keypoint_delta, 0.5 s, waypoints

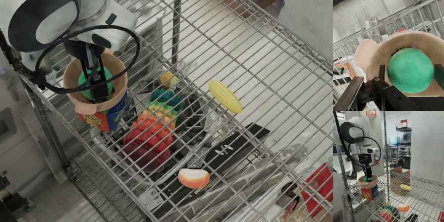R -134 724 488, 0 100 0, -32 0 95, 73. Camera 842, 0 86 50, 100 0 0

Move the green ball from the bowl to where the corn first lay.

R499496500483501551517501447
